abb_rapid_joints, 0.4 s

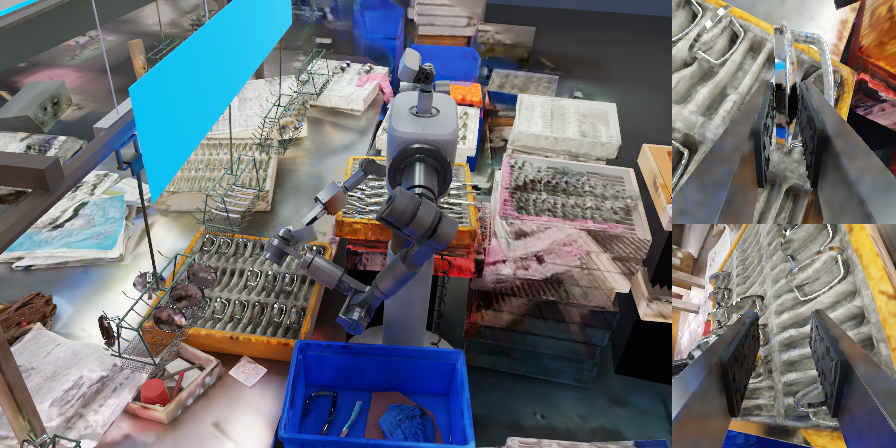R joints 86 -81 -95 -115 35 58 33, 389 -174 282, 70 48 -53, -13 -64 -75, 28. L joints 60 98 100 83 -44 -94 -141, 403 -25 284, 7 -74 -67, -90 -33 27, 13. Camera 36 1616 1520, 11 -82 -56, -99 -14 0
T_ROB_R: MoveAbsJ [85.6,-81.3,-94.5,-115.5,35.2,57.8,33.0], vmax, fine, tool0;
T_ROB_R: g_MoveTo 28.3;
T_ROB_L: MoveAbsJ [59.8,97.5,100.1,82.8,-43.5,-94.1,-140.5], vmax, fine, tool0;
T_ROB_L: g_MoveTo 12.5;

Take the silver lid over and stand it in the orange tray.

T_ROB_R: MoveAbsJ [101.1,-73.9,-89.1,-115.3,40.1,81.9,32.0], vmax, fine, tool0;
T_ROB_R: g_MoveTo 45.4;
T_ROB_L: MoveAbsJ [44.5,105.6,123.2,75.8,-29.5,-95.7,-133.9], vmax, fine, tool0;
T_ROB_L: g_MoveTo 0.0;
